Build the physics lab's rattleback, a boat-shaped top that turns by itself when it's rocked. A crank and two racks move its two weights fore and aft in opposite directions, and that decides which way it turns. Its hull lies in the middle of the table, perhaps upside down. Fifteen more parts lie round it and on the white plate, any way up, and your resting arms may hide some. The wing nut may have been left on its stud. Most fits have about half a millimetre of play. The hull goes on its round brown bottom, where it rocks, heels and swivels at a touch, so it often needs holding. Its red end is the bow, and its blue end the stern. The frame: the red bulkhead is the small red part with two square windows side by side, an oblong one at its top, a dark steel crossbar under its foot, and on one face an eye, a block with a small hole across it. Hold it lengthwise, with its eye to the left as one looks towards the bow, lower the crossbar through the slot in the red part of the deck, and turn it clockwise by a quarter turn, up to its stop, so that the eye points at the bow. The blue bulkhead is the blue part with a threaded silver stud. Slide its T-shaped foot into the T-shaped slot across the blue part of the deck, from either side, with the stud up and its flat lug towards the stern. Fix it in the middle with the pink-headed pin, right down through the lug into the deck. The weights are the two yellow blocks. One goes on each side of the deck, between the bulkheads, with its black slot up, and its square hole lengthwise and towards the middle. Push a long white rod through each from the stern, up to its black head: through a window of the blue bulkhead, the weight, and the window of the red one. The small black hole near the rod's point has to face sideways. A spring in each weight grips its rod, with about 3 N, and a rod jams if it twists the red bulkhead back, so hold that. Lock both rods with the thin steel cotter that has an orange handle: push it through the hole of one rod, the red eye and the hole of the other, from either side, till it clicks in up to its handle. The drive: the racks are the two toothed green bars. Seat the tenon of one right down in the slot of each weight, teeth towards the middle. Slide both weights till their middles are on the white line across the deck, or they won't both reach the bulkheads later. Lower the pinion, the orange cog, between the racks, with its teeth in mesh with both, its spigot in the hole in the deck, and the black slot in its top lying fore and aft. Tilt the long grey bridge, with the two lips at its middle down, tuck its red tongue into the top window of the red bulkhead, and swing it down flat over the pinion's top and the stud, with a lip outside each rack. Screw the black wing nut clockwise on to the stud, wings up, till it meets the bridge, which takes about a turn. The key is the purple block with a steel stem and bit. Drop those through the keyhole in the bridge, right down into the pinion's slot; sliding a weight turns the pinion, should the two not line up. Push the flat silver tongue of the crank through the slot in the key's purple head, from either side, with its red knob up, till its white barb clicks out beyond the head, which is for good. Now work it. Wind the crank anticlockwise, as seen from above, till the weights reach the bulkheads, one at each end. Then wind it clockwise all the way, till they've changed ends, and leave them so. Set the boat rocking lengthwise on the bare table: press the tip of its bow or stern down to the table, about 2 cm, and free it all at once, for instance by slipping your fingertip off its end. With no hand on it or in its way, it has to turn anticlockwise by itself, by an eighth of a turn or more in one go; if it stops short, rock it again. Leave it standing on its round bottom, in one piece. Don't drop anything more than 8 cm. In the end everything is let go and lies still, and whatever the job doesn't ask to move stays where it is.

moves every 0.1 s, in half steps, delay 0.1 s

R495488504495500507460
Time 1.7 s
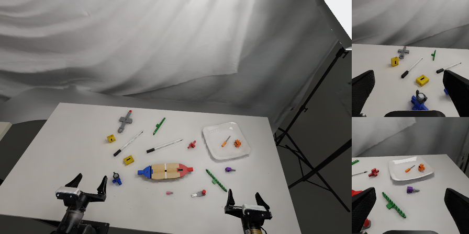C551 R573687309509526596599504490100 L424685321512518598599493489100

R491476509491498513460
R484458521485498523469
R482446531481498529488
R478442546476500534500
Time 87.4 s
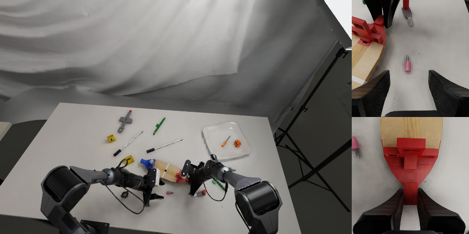C551 R524728333466593513537501593018 L493721319571570497498498400056

hold
hold
L514512502501496502472
L524522504501494502472
L523526506501492502484
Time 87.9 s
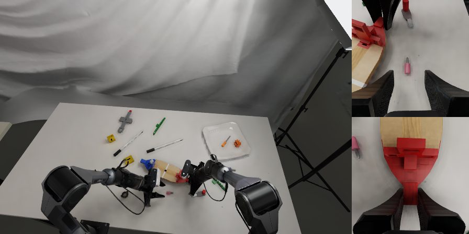C551 R524728333466593513537501593018 L495721319572570498498498400037

L518528509502492504500
L513528509502494504500
L512526507
L505518506
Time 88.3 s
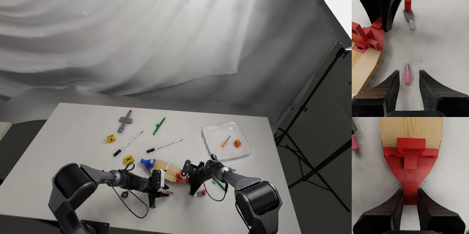C551 R524728333466593513537501593018 L499724319572569500501498400029

L505516506
L504518505
L506520504
L506522504
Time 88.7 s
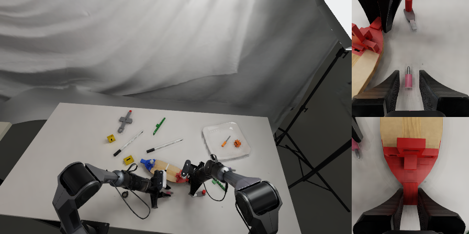C551 R524728333466593513537501593018 L501726319572569500501498400029

L503518505
L498514505
L495510504
L495508503
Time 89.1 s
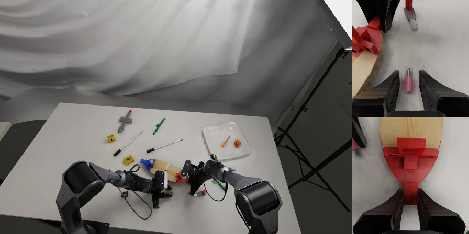C551 R524728333466593513537501593018 L502727320572569500501498400029

L495508503
L495508503
L496506502
hold
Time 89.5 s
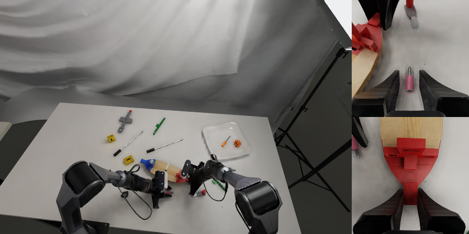C551 R524728333466593513537501593018 L502728320571570500502499400029

hold
hold
L500500500500500500472
L500500500500500500472
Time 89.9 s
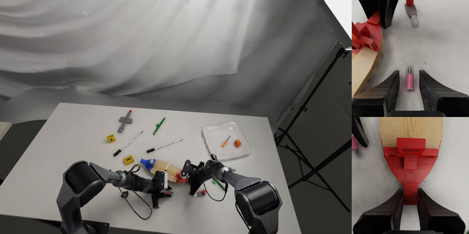C551 R524728333466593513537501593018 L502729320571571501502499400022

L500500500500500500486
L500500500500500500492
L500500500500500500492
L500500500500500500492
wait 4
R500500500500500500514 L500478500
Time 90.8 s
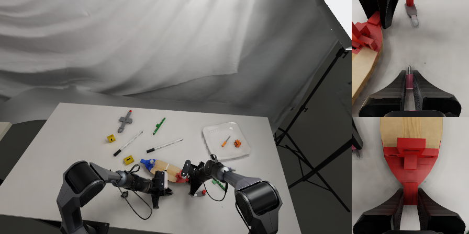C551 R524728333466593513537501593018 L502729320571571501502499400010

L499456503
L499438525503488496492
R501502493497496499492 L499428547508478494492
R502502490496496497491 L499444547508478494492
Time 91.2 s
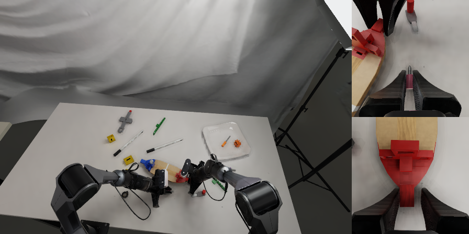C551 R524728334466593515539500592029 L502723321571571502504499400010

R502502490497496499494 L494444556507472492492
R503502492 L491442564508468489492
R502502495 L492446560506470490492
R501502493499496498522 L489440563508466489492
